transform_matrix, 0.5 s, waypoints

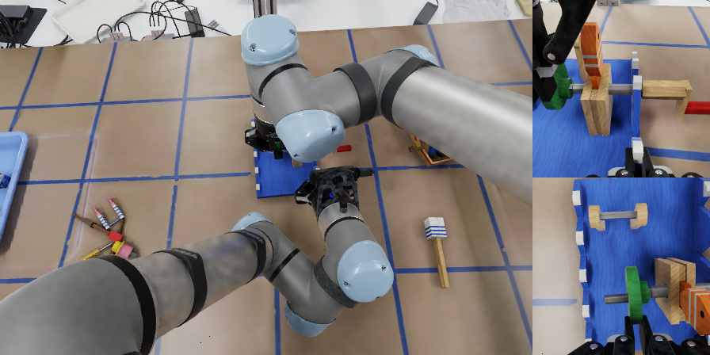R 561 -18 91, 0 -2 -100, 3 -100 2, 10. L 520 -107 45, 78 9 -61, 11 -99 0, 10. Camera 226 -16 698, 41 4 -91, -2 -100 -5
right matrix: 1.000 0.025 0.002 0.561 0.025 -0.999 -0.025 -0.018 0.001 0.025 -1.000 0.091; gripper: 0.010
left matrix: 0.611 0.112 0.784 0.520 0.071 -0.994 0.087 -0.107 0.789 0.002 -0.615 0.045; gripper: 0.010

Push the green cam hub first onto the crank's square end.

right matrix: 1.000 0.017 0.000 0.562 0.017 -0.999 -0.027 -0.026 0.000 0.027 -1.000 0.091; gripper: 0.000
left matrix: 0.610 0.115 0.784 0.520 0.070 -0.993 0.092 -0.104 0.789 -0.001 -0.614 0.044; gripper: 0.000
